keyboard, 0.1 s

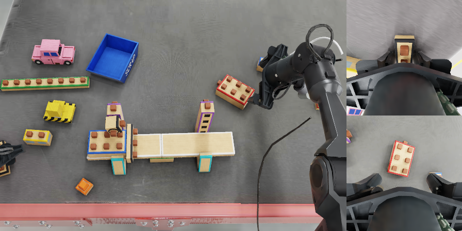R 252 718 482, -21 91 36, 33 -28 90, 84. L -427 829 296, -13 94 32, -93 0 -37, 31. Camera 840, 3 88 47, 100 -3 0

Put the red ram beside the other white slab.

R> f6 w2 k1 e2 j2 z2 L> x31
